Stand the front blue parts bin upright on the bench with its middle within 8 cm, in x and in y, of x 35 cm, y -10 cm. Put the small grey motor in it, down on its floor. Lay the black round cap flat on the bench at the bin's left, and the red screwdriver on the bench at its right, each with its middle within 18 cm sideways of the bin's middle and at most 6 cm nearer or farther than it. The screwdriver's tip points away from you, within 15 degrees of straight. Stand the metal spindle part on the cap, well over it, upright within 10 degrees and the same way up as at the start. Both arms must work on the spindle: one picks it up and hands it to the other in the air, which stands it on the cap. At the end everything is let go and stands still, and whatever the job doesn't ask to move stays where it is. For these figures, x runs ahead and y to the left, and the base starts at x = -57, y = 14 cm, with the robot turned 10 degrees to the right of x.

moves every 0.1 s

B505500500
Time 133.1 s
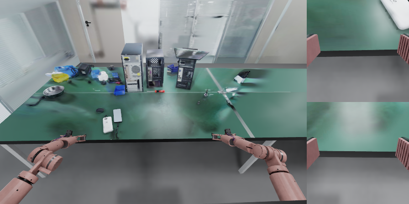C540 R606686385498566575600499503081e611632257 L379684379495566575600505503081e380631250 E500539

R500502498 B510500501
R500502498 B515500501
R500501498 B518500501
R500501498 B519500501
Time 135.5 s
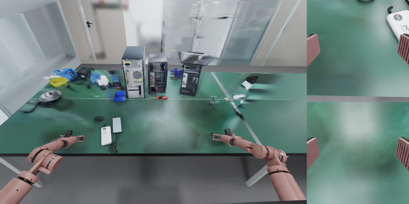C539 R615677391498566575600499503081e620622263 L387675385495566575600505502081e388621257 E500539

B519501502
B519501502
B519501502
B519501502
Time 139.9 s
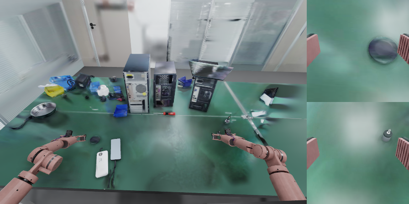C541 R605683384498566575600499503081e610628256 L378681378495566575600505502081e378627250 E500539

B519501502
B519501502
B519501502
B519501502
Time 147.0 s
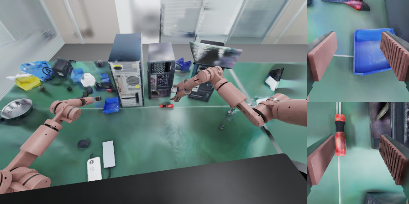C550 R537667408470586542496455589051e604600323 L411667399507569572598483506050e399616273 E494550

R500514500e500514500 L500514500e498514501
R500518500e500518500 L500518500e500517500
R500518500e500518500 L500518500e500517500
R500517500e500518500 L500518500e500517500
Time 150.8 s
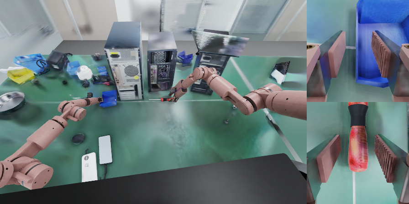C551 R533680406472591530498468595040e588593325 L411680402510569572598482505030e396614277 E494550

R493516504 L502512514
R495512503 L501509511
R496510501 L501506508
R498505500 L500503504
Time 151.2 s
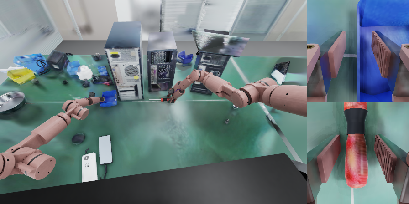C551 R531685408471591530498468595040e581586327 L411683406510569572598482505030e397610283 E494550

Re495492504
R500501500499500500461e496493503 L500500501500500500470
R501502500499499499461e494498501 L501501501500500500470
R498499501500500501474 L501500500500500500482
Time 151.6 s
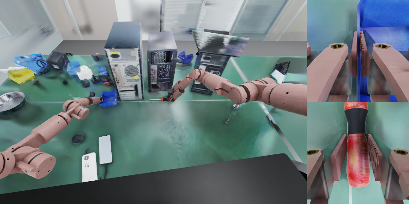C551 R530685408471591530498468595025e579584328 L411683407510569572598482505003e397610283 E494550

R499500499500500500477 L500500500
R501503498500499499477
R500501499500500500477
Re500497502
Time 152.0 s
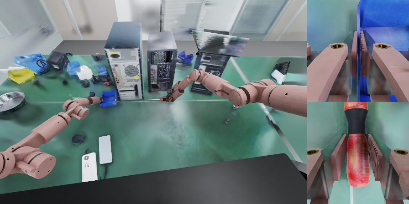C551 R530685408471591530498468595025e580585327 L411683407509569572598482505003e397610283 E494550

Re500495503
hold
hold
hold
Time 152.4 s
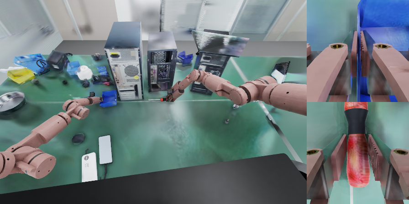C551 R530685408471591530498468595025e581585328 L411683407509569572598482505003e397610283 E494550

hold
R501495498 L501492494
R502490497 L500484487
R505481492 L502475473
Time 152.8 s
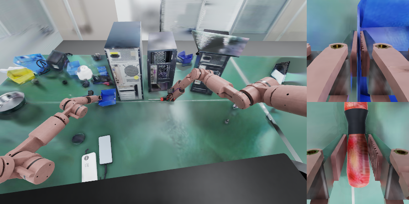C551 R530681406471591530499469595025e586589326 L411677403509568572598482504003e396613278 E494550

R507475485500502500490 L502474457
R512480476499508501490 L519482455500504500497
R515486467497514502490 L537491458500507500497
R516496463497516502490 L547498465500509499497
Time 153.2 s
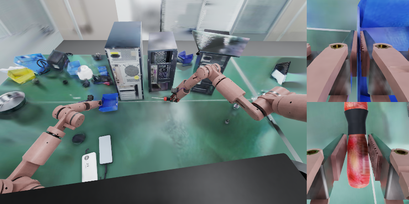C551 R536672396474591532516472594025e600599320 L422669386514568571598483497003e399621262 E494550

R515503463497518502490 L553501473500512499497
R515505461496518503490 L555503475500512500497
R513504461496518503490 L555503476500512500497
R513504461495518503490 L555503476500512500497
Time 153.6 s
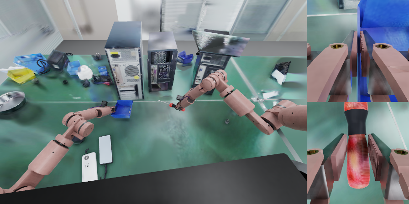C551 R544673380480592534545478586025e609608311 L446670376527568568596483478003e404622257 E494550

R512504461495518504490 L556502477500512500497
R513504462496518503490 L556502477500512500497
R512504461496518503490 L555502477500512500497
R512504460495518503490e502516472 L556502476500512500497e504499506
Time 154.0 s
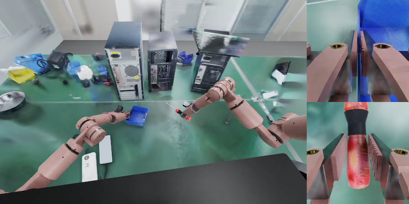C551 R552674365486593534570485569025e613614300 L472671366540568561590482461003e410622256 E494550

R511504461495518503490 L555501477500512500497e503498509
R510504461496518504490 L555502477500512500497
R511503460496518504490 L555502477500512500497
R511504460495518504490 L556501477500512500497
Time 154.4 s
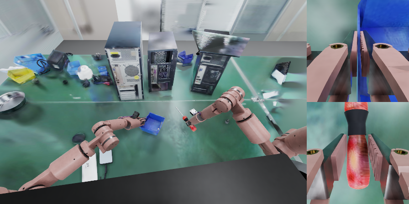C551 R558675351491594533587492548025e614619289 L492673357548569554583483447003e413620259 E494550

R510504460495517504490 L555501478500512500497e511491518
R509503464496515503490 L554500478500512500497e510490522
R507503468496514503490 L552500480501511500497
R504503476497510502490 L536502486501508500497
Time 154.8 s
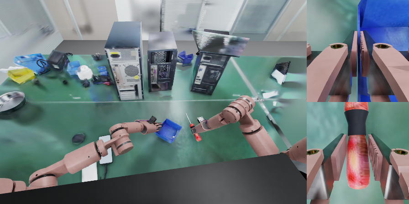C551 R565676336496596529598498521025e615623277 L518673347558569544572483432003e420616267 E494550

R501502483498505502490 L526499490500506500497e506491515
R498502489 L513499495e500495513
R496502495 L502499500
R495501497
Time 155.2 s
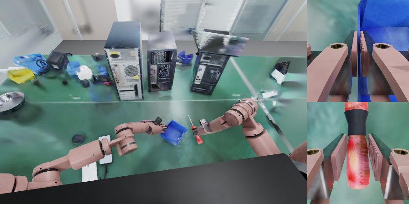C551 R566676334496596529598499517025e615623274 L524673345560569541569482430003e422613270 E494550

R495501497
R496502496
R495501496
R497501498
R499501499
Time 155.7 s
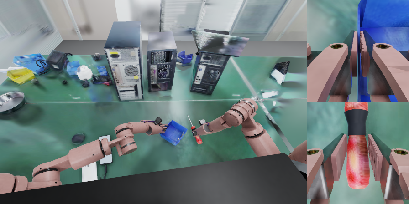C551 R565676333495596528598500518025e615623274 L524673345560569541569482430003e422613270 E494550

hold
hold
hold
R499507499 L500507500
R499514499 L500514500
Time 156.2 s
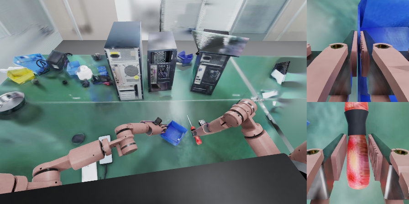C551 R565678333495596528598500518025e615623274 L523675345560569541569482429003e422613270 E494550

R500516499 L500516499
R500515499 L500516499
R500512499 L500512500e497498508
R500509499 L500509500e495498509
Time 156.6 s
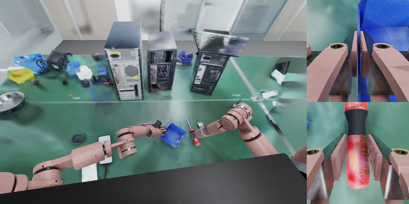C551 R565683333495596528598500518025e616623271 L524681345560569541569482430003e422613271 E494550

R500505499 L500504501
L499502500
R500501500500501500521 L500501500500500500527
R500501500500501500521 L500501500500499500527
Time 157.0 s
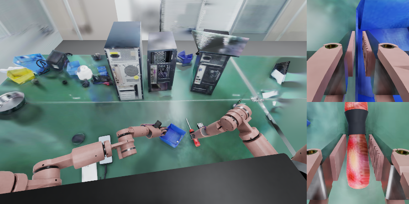C551 R565684333495596528598500518033e616623270 L524681345560568542569482430017e421613272 E494550

R500500500500500500518 L500501500500500500521
L500500499500500500505e497499504
hold
hold
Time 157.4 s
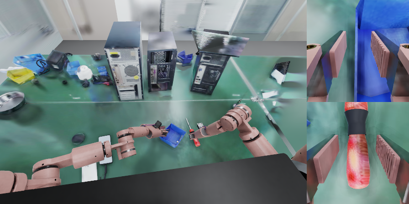C551 R565684333495596528598500518044e616623270 L524682345560568542569482430029e421613272 E494550

hold
hold
hold
hold
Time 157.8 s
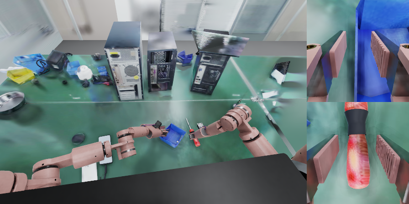C551 R565684333495596528598500518044e616623270 L524681345560568542569482430029e421613272 E494550

hold
hold
R500496500 L496491498
R500492500 L493481496
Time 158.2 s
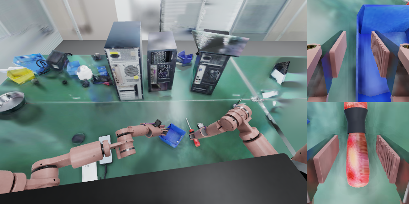C551 R565683333495596528598500518044e616623271 L523677345560568542569483430029e418613273 E494550

R500484500 L483470492500501501540
R500477501 L471462489499501502540
R505473504500499500507 L456480491498500504540
R511470507499497499507 L444499495497500506521e468512490
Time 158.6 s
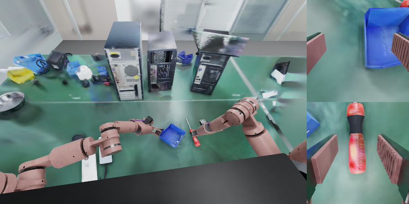C551 R565675332495596527598500518046e615623275 L511666341558571541569484430071e408616273 E494550

R522482512499494499505 L439507496496501507509e468510488
R531495516499493499500 L440506496496500506500
R536501515498493498500 L439506497497500507500
R535502515498492499500 L439505497497500507500
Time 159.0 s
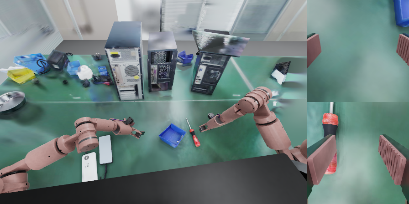C551 R578670339493597523595499530049e626619283 L481669339549580535570488430079e391619270 E494550

R537501516498493498500 L439505497497500507500
R536501515497493498500 L440506497496500507500
R535501515497492499500 L439506497496500507500e466495497
R535502515498492499500 L439505497497501507500e466493495
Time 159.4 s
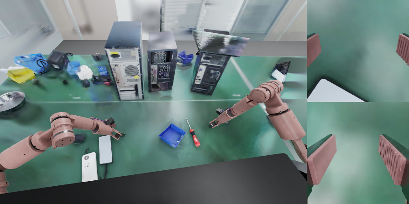C551 R593670346493598518591499542049e638613287 L455671336541586530571491430079e374616269 E494550

R535502515498493498500 L440506497497500507500
R535501514497493498500 L439506497497500507500
R535501515498492499500 L439505497496501507500
R535502515498492499500 L439505497496500508500
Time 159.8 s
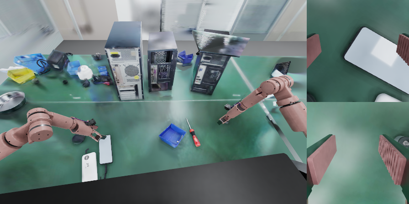C551 R608671353493599514584499554049e647607290 L428674334531592524571494430079e359610267 E494550

R535502514497493498500 L438505497497500508500
R534501514498493498500 L438506497497500507500
R528501512498494499500 L440506497497500507500
R524501510498495499500 L442505496497500507500
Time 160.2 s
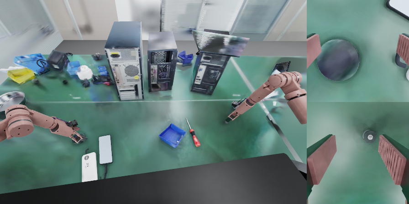C551 R621672359494599510578499562049e651601293 L402676332522596519571498429079e346603264 E494550

R517500508499496500500 L456503497497500505500
R511500505499498500500 L471503498498500504500
R506500502 L486502500
L496501500
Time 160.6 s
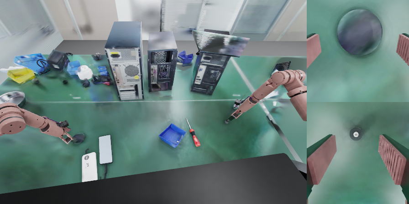C551 R625672361494599508576499565049e653599294 L392677331517597517571500429079e341599263 E494550

hold
hold
hold
R499511500500500500491 L503509501
R498522500500500500491 L506518502
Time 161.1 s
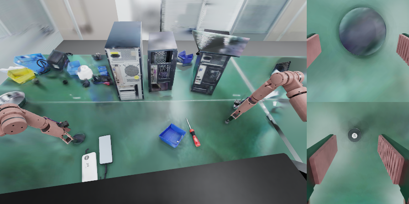C551 R626675361494599509576499565045e652600294 L392679331516597517571500430079e342599263 E494550

R496527500500499500494 L507522503
R497529501 L506523503
R498522501 L504518502
R498514500 L503513502
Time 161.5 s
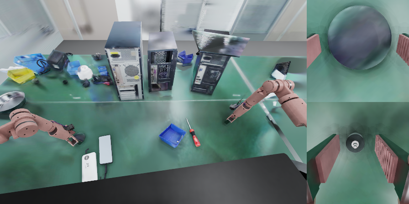C551 R625684362494599509576499565042e649603293 L394688332517597517571500430079e345603263 E494550

R499507500 L501507501
R500502500
hold
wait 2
L502499501
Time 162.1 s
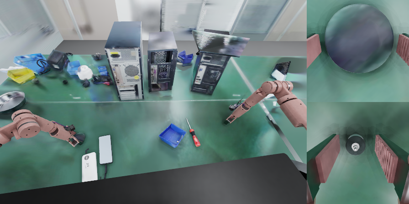C551 R624686362494599509576499565042e648604293 L394689332517597516571500430079e346603263 E494550

L504497503
R500500500500500500466 L504498503
R499501500500500500466 L502499501
R499501500500500500479 L500500500500500499473
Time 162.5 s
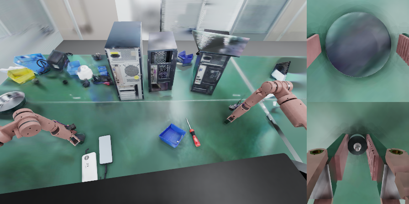C551 R624686362494599509576499565021e648604293 L395689333517597517571500429076e347603264 E494550

R500500500500500501488 L500500500500500499473
R500500500500501500488 L500500500500500500481
R500500500500501500488 L500500500500500500484
L500500500500500500484
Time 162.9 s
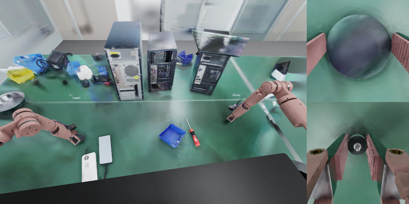C551 R624686362494599509576499565021e648604293 L395688333518597517571499429070e347603264 E494550

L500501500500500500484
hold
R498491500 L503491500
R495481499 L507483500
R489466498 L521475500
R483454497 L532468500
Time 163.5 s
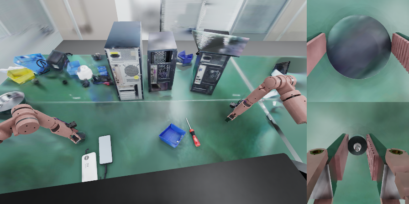C551 R620675360493599508576500565020e649602295 L401680332517597516571499430070e349603267 E494550

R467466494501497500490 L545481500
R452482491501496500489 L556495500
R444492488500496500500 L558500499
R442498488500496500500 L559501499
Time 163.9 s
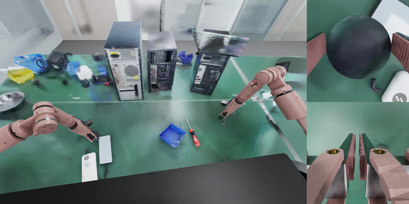C551 R600668355494599508573499568005e644603299 L424677333517597516571500430070e361608275 E494550

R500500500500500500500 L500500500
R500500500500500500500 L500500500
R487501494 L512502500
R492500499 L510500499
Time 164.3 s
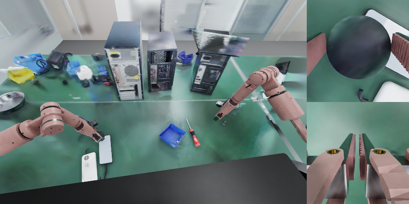C551 R596668354493599508572499569005e641605301 L428677332518597516570499429070e366609276 E494550

hold
hold
hold
R511501501500501500540
R521503503500501500540
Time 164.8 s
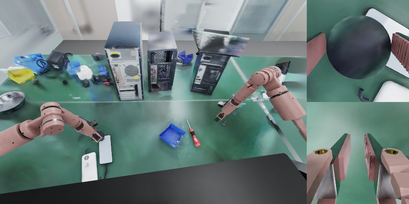C551 R600668354494599508573499568026e643604299 L428677332518597516570499429070e366609276 E494550

R538507504500502500534
R551509505500504501516
R543507503500503500506
R530505502500502499500
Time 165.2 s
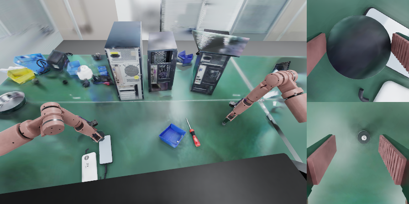C551 R617671357493599508576500565050e651601294 L428677332518597516570499429070e366609277 E494550

R514503501
R503501500
hold
hold
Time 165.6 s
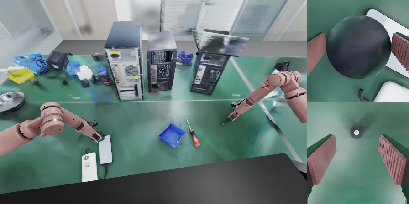C551 R619672357494599508576500565050e651601293 L428677332518597516571499429070e366609277 E494550

R499511501500500501491
R497522502500500501491
R496526502500500500494
R497528501
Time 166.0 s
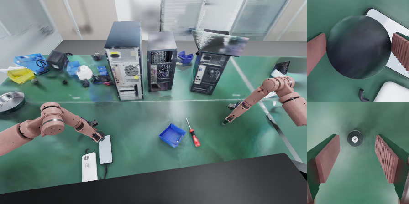C551 R619680359493599509576499565042e649603292 L428677332518597516571499429070e366609277 E494550

R498521501
R498514500
R499507500
R500502500
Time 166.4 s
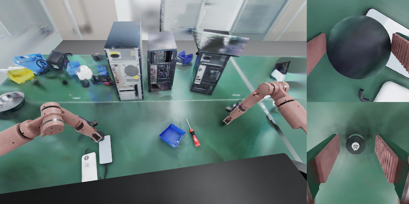C551 R618685359493599509576499565042e647605292 L428677332518597516571499429070e366609277 E494550

R500501500500500500466
R500500500500500500466
R500500500499500500479
R500501500500500500488
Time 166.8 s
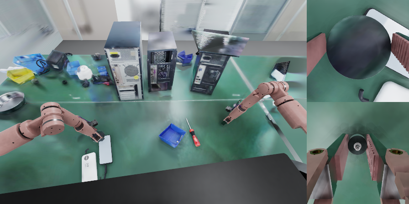C551 R618685359493599509576500565020e647605292 L428677332518597516571499429070e366609277 E494550

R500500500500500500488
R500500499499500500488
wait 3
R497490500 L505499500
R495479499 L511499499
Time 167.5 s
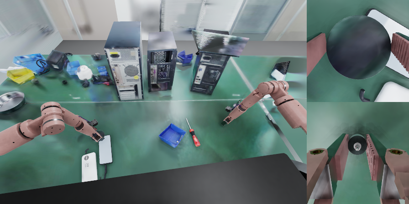C551 R617683358493599508576500565020e647605293 L428677333517597517571500429070e367609277 E494550

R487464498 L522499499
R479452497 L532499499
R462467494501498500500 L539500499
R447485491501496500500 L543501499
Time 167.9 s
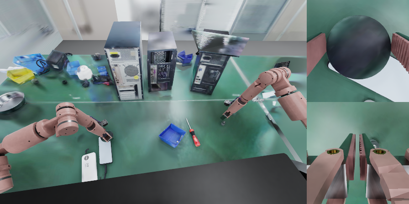C551 R605668356493599508575500566005e646603298 L442678333517597516571500430070e377611280 E494550

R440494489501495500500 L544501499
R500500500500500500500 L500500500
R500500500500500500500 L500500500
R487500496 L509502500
